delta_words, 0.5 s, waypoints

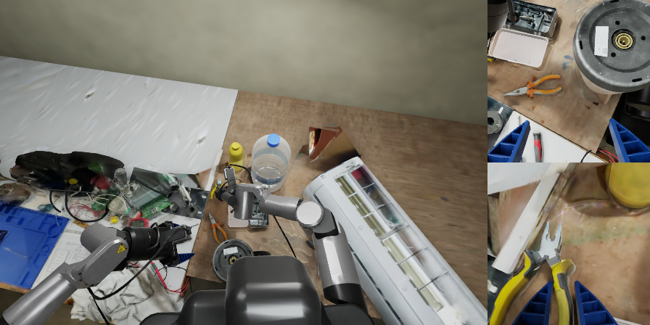R -96 1104 476, -32 80 52, 94 21 25, 20. L -189 875 191, 57 80 18, 29 1 -96, 69. Camera 1150, -1 87 49, 100 1 0

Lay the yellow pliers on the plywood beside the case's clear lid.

R left 1 down 19 away 4 tipaway 1 close 20 L left 7 tipright 1 open 1
